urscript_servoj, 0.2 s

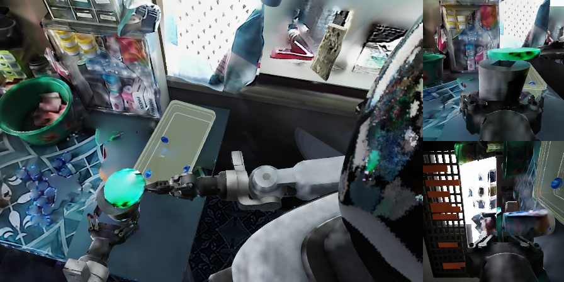R joints -39 56 -50 105 124 0 -11, 346 194 161, 33 94 1, -1 1 -100, 11. L joints 107 -71 -55 -106 -21 -5 45, 380 271 71, 83 -52 -21, -54 -84 0, 89. Camera -10 168 873, 50 -20 -84, -36 -93 0
servoj([-0.6721, 0.9814, -0.8689, 1.8323, 2.1686, -0.0051, -0.1936]) # right
rq_move(227) # right
servoj([1.8662, -1.2336, -0.9605, -1.8559, -0.3657, -0.0870, 0.7941]) # left
rq_move(31) # left

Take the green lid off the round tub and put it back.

servoj([-0.6409, 1.0502, -0.8946, 1.8022, 2.1572, 0.0057, -0.1681]) # right
rq_move(255) # right
rq_move(134) # left
